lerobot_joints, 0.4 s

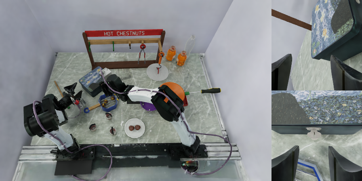R joints 52 129 88 10 6 5, 380 166 74, 61 62 -49, 70 -71 -1, 40. L joints 25 94 16 66 64 71, 348 321 118, 78 -62 -8, -36 -35 -86, 56. Camera -175 17 953, 52 -4 -85, -2 -100 3
{"right_j1.pos": 52.4, "right_j2.pos": 128.7, "right_j3.pos": 88.3, "right_j4.pos": 10.4, "right_j5.pos": 5.9, "right_j6.pos": 4.9, "right_grip.pos": 45, "left_j1.pos": 25.4, "left_j2.pos": 94.4, "left_j3.pos": 15.6, "left_j4.pos": 66.1, "left_j5.pos": 64.2, "left_j6.pos": 70.8, "left_grip.pos": 63}

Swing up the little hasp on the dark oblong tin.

{"right_j1.pos": 52.3, "right_j2.pos": 129.1, "right_j3.pos": 88.6, "right_j4.pos": 10.8, "right_j5.pos": 6.0, "right_j6.pos": 4.7, "right_grip.pos": 45, "left_j1.pos": 25.4, "left_j2.pos": 94.2, "left_j3.pos": 15.6, "left_j4.pos": 65.6, "left_j5.pos": 64.0, "left_j6.pos": 71.0, "left_grip.pos": 63}
